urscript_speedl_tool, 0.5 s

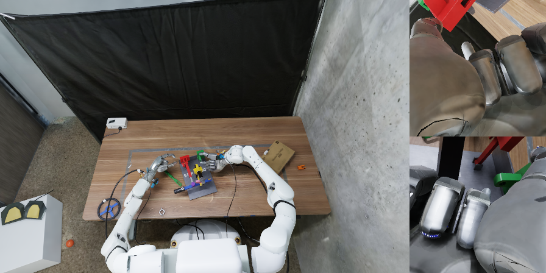R -43 1269 694, -98 9 17, -5 -97 22, 69, tips -51 -127 234, -48 -209 235, -13 -144 130, 6 -146 130, 25 -150 123. L -204 1268 686, 94 25 24, -29 20 93, 35, tips -38 140 236, -37 183 235, -12 143 138, 9 144 134, 28 149 125. Camera 1391, -1 83 56, 100 2 0

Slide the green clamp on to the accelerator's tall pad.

speedl(in_tool([-0.002, -0.002, -0.082, 0.00, 0.00, 0.00]), a=5) # right
rq_move(63) # right
set_thumb([0.000, 0.000, 0.000]) # right
set_index([0.000, 0.000, 0.000]) # right
set_middle([0.000, 0.000, 0.000]) # right
set_ring([0.000, 0.000, 0.000]) # right
set_little([0.000, 0.000, 0.000]) # right
speedl(in_tool([-0.072, -0.016, -0.016, 0.00, 0.00, 0.01]), a=5) # left
rq_move(152) # left
set_thumb([0.000, 0.000, 0.000]) # left
set_index([0.000, 0.000, 0.000]) # left
set_middle([0.000, 0.000, 0.000]) # left
set_ring([0.000, 0.000, 0.000]) # left
set_little([0.000, 0.000, 0.000]) # left
